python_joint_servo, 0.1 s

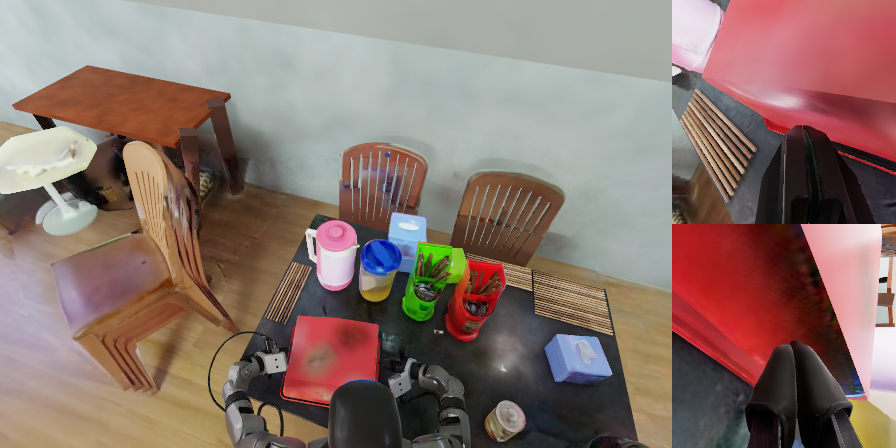R joints -24 -31 -5 30 -51 -65 34, 287 -108 81, 39 78 -49, 53 25 81, 0. L joints -34 40 0 57 20 -51 -45, 336 185 84, 58 -64 -50, -76 -20 -62, 0. Camera -111 69 1151, 67 -4 -74, -4 -100 2
right.servo_j([-0.422, -0.549, -0.093, 0.531, -0.882, -1.140, 0.586])
right.gripper.move(0.000)
left.servo_j([-0.596, 0.699, -0.007, 0.989, 0.357, -0.890, -0.780])
left.gripper.move(0.000)

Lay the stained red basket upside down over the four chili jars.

right.servo_j([-0.420, -0.530, -0.084, 0.517, -0.875, -1.141, 0.588])
left.servo_j([-0.577, 0.690, -0.011, 0.958, 0.356, -0.881, -0.792])
